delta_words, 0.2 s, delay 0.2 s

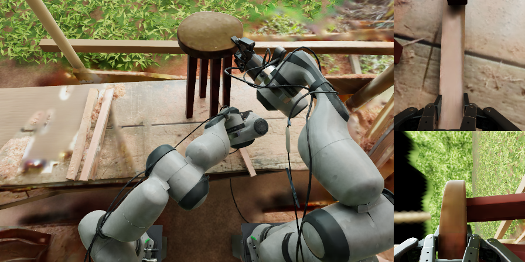R 145 662 655, -53 5 84, -1 100 -6, 42. L 235 1187 518, -11 94 32, 95 1 30, 37. Camera 1206, 1 91 41, 100 -1 0

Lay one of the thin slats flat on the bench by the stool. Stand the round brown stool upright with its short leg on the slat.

R right 14 down 9 near 29 tipaway 3 close 39 L tipaway 0 close 37
